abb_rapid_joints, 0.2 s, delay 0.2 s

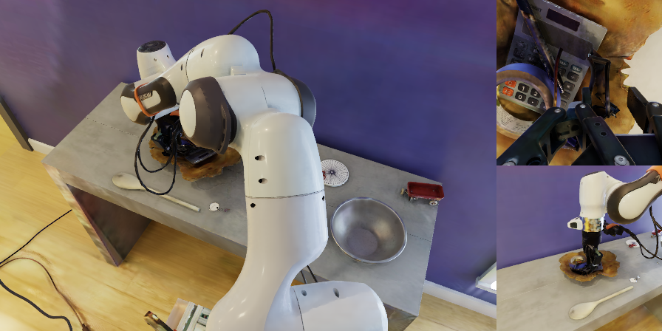R joints 28 47 21 -88 -21 129 -25, 483 498 92, -3 -2 -100, -99 13 3, 42. Camera -188 -1 988, 59 22 -78, 35 -94 -1
MoveAbsJ [28.2,47.3,21.4,-87.5,-20.8,129.2,-24.6], vmax, fine, tool0;
g_MoveTo 41.7;

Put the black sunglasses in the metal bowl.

MoveAbsJ [28.9,50.9,20.3,-86.1,-21.8,132.2,-23.7], vmax, fine, tool0;
g_MoveTo 41.8;
